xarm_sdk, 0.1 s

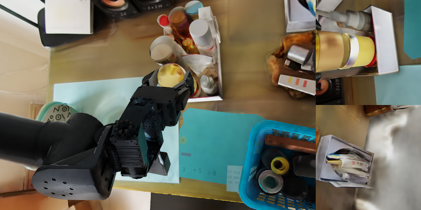R 468 -331 163, 80 23 -56, 28 -96 0, 107. L 405 -16 159, 70 -6 -71, 9 100 0, 63. Camera 290 -186 691, 10 35 -93, 4 -94 -35
right.set_servo_cartesian([468.3, -331.3, 162.9, 179.8, -55.9, 16.2])
right.set_gripper_position(850)
left.set_servo_cartesian([405.5, -16.2, 158.9, 179.6, 44.4, 174.3])
left.set_gripper_position(499)

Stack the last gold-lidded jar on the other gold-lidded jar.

left.set_servo_cartesian([407.5, -17.0, 151.8, 179.6, 44.2, 174.1])
left.set_gripper_position(218)
